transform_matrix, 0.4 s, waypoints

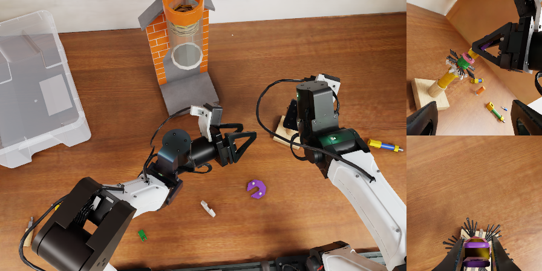R 361 -248 174, 68 -25 -69, -36 -93 -2, 20. L 306 -92 175, 36 -93 -8, -64 -31 71, 58. Camera 23 29 893, 37 -3 -93, -8 -100 0
right matrix: 0.641 -0.364 0.675 0.361 -0.267 -0.931 -0.249 -0.248 0.719 -0.020 -0.694 0.174; gripper: 0.020
left matrix: 0.680 -0.638 0.362 0.306 0.204 -0.310 -0.929 -0.092 0.704 0.705 -0.080 0.175; gripper: 0.058

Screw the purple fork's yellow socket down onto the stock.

right matrix: 0.699 0.003 0.715 0.361 0.010 -1.000 -0.006 -0.244 0.715 0.011 -0.699 0.179; gripper: 0.008
left matrix: 0.680 -0.637 0.362 0.307 0.205 -0.309 -0.929 -0.092 0.704 0.706 -0.080 0.175
